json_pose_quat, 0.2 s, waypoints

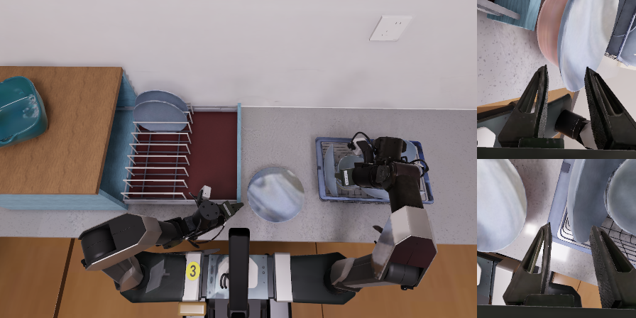R 289 -323 226, 35 24 -91, 22 -96 -18, 31. L 203 -1 129, 45 -70 -55, 26 -49 83, 30. Camera 5 -1 1025, 38 0 -92, 1 -100 1
{"right": {"position": [0.289, -0.323, 0.226], "rotation": [0.108, -0.972, -0.090, -0.189], "gripper": 0.031}, "left": {"position": [0.203, -0.001, 0.129], "rotation": [0.451, 0.850, 0.232, 0.143], "gripper": 0.030}}

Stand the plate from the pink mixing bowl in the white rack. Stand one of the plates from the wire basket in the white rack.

{"right": {"rotation": [0.110, -0.973, -0.085, -0.186], "gripper": 0.030}, "left": {"position": [0.192, -0.018, 0.115], "rotation": [0.448, 0.855, 0.233, 0.120]}}
